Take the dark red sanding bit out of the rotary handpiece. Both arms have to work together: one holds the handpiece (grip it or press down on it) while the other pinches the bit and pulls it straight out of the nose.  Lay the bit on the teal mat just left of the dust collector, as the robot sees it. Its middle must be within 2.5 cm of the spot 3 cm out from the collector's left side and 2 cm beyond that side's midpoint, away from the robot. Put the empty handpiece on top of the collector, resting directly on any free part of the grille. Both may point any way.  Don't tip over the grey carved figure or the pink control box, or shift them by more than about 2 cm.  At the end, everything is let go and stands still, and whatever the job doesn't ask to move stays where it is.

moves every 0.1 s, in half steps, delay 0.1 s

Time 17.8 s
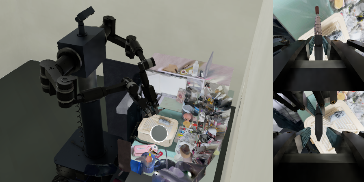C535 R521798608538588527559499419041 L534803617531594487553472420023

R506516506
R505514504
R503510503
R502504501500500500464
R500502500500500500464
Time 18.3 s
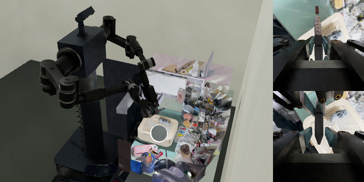C535 R522801609538588527559499419030 L534803617531594487553472420023

R500500500500500500477
R500500500500500500477
R500500500500500500477
L500500500500500500514
L500500500500500500513
L500500500500500500512
L500500500500500500505
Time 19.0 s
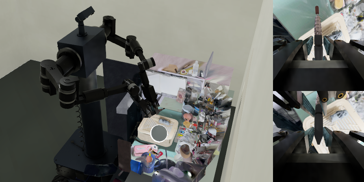C535 R522801609538588527559499419024 L534803617531594488554472420033

hold
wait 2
L507500505499500502500
L512500509496502505500
L519500513495502507500
L524500517495500509500
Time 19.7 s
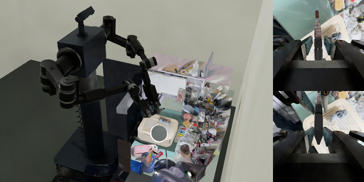C535 R522801609538588527559499419024 L537803619529595486554472421033

L519500513495500507500
L517500512495500507500
L517500512493500508500
L517500512494500506500
L514500509
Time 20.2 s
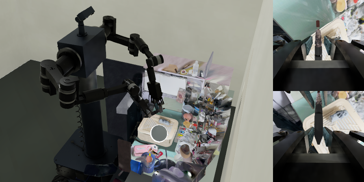C535 R522801609538588527559499419024 L541803622522596481556472422033

L511502506499500504496
L510502508498502506500
L512500509496500505500
L512500509496500505500
L510500508
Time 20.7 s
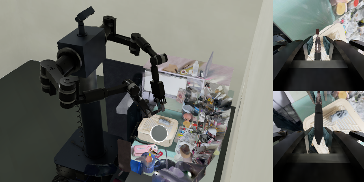C535 R522801609538588527559499419024 L544803624519596479556472422029

L509500505499500504491
L509500505499500502491
L509502505498500499494
L507502505
L506500506
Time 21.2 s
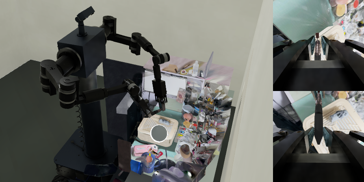C535 R522801609538588527559499419024 L546803626517596477556471423018

L505500504499500502500
L505500504
L504500501
L504500501
L503500503
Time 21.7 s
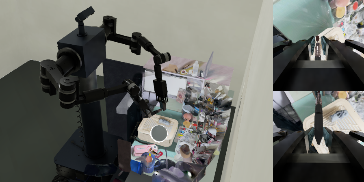C535 R522801609538588527559499419024 L548803627516596477556471423018

hold
L504500501
L504500501
L501500503
L503502503
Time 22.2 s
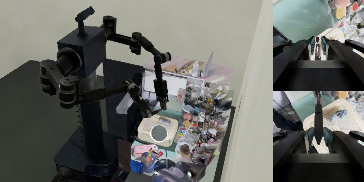C535 R522801609538588527559499419024 L549803627516596477556471423018

L504502501
L504500501
L503500503
hold
hold
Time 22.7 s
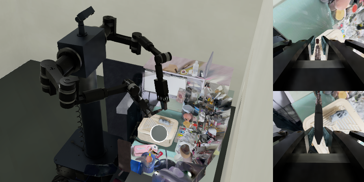C535 R522801609538588527559499419024 L550803628517596477557471423018

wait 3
L499504502
L497508503
L497504501500500500483
L500500500500500500483
L500500500500500500492
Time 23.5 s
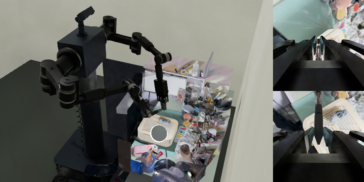C535 R522801609538588527559499419024 L549804628516596476556471422008

L500500500500500500494
L500500500500500500494
L500500500500500500494
L505500504
L509500505
L510500508
L508500507
L509500505
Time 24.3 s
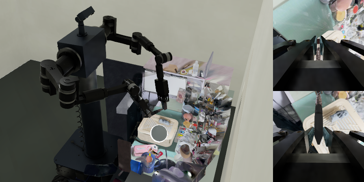C535 R522801609538588527559499419024 L551804629516596476556471422007

L507500505
L507500505
L505502504
L505502504
L505500504
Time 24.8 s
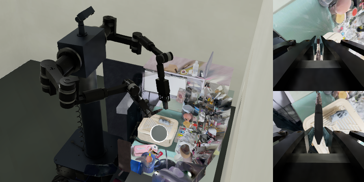C535 R522801609538588527559499419024 L553804631516596476556471422007

L504500501
L504500501
L503500503
L503500503
L503500503
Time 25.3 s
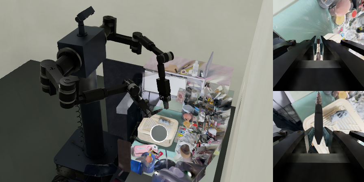C535 R522801609538588527559499419024 L554804631516596477556471422007

L503500503
L506500502
L504500501
L503500503
L503500503
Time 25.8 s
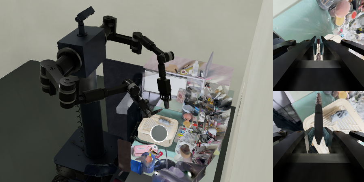C535 R522801609538588527559499419024 L555804632516596477556471422007

L504500501
hold
hold
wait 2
R502500494500512500490 L502506501
R503500486500524500490 L502510501
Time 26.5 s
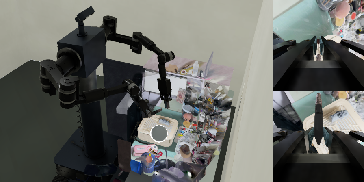C535 R522801609539588526557499418024 L555804633516596476556471422007

R502500482500530500490 L503518499
R504500478500534500490 L503524497
R506500479498534499490 L501524498
R505498481499534497490 L503524499
R505498481499534497490 L503524499
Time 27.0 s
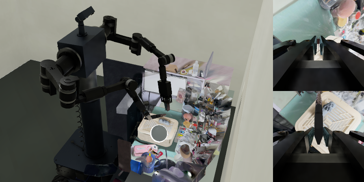C535 R523802603545588513527500404024 L556809632516596476557471423007

R506498479498536499490 L503524499
R505498481498536499490 L503524497
R503498480498534499490 L501526496
R503498480500534500490 L501524498
R504498482500534500490 L503524499
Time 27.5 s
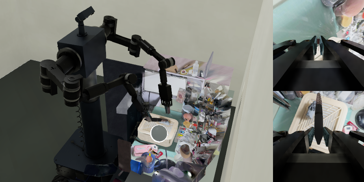C535 R524802598547588496492500400024 L557816632516596476557471423007

R504498482498534499490 L503524497
R504498482498532499490 L503524499
R503500491500518500490 L500514500
R501508498500506500490 L500512500
R499514497 L500516500
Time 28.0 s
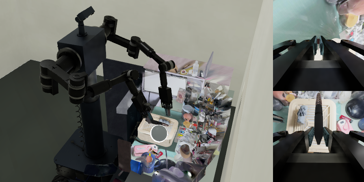C535 R525801593545588484467500406024 L558821632516596476557471423007

R501514498500504500490 L500516500
R501512498 L500514500
R500512500 L500514500
R500512500 L500512500
R500512500 L498510499
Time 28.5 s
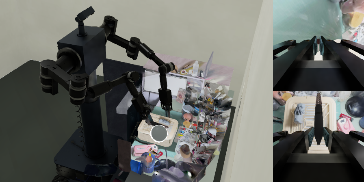C535 R525805593544588483465500407024 L558825632516596476557471423007

R500508500 L500508500
R500506500 L500508500
R500506500 L500508500
R500508500 L500506500
R502508501 L500506500
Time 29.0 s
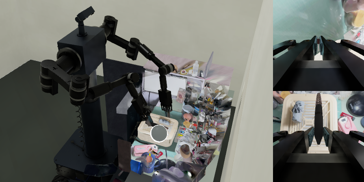C535 R525807593544588483465500407024 L558827632516596476557471423007

R500506500 L500508500
R500504500 L500506500
R500506500 L498504499
R499504502 L500504500
R500504500 L500504500
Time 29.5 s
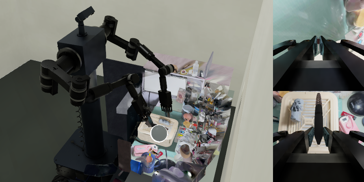C535 R525809593544588483464500407024 L558828631516596476557471423007

R502504501 L500504500
R502504501
R500504500 L500504500
R500506500
R500506500 L500502500
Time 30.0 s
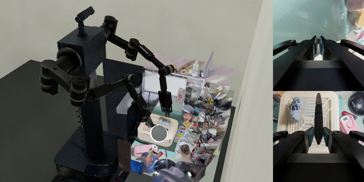C535 R525810593544588483465500407024 L558829631516596476557471423007

R500504500 L500504500
R500504500 L500504500
hold
hold
hold
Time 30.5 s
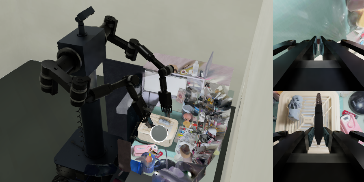C535 R525811593544588483465500406024 L558830632516596476557471423007

hold
hold
R500500500500500500517 L500500500500500500514
R500500500500500500517 L500500500500500500511
R500502500500500500515 L500500500500500500510
R500500500500500500506
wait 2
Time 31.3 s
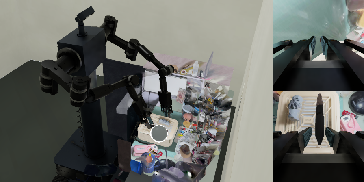C535 R525811593544588483465500407039 L558830631516596476557471423016

hold
R500490500500500500505 L497490503500500500506
R500478500500500500505 L496480505500500500506
R500472500498500499508 L494476506500500500509
R500472500498500499506 L497472508500500500507
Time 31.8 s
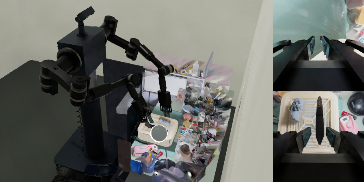C535 R525808593544588483464500407042 L556828631516596476556471422020

R502472501500498500505 L497472508500500500505
R502474501 L497476508
R501476498 L498478506
R500474500 L498476506
R500484500 L499484504
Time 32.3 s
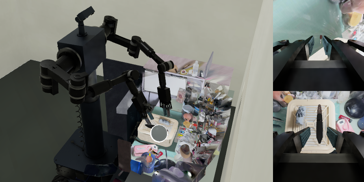C535 R525801593544588483464500407046 L556821633516596476556471422024

R500496500 L501496503
hold
hold
hold
hold
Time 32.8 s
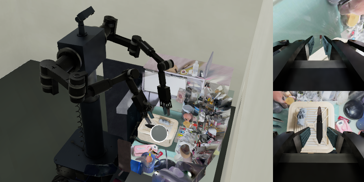C535 R526800593545588483464500407046 L556820634516596476556471422024

hold
hold
hold
hold
hold
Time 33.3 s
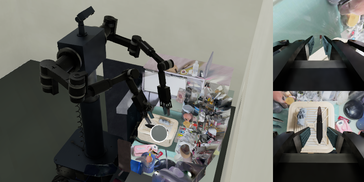C535 R525800593545588483464500407046 L556820634516596476556471422024

hold
hold
hold
hold
hold
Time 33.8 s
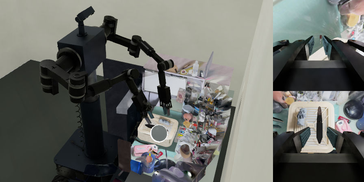C535 R525800593545588483464500407046 L556820634516596476556471422024

done
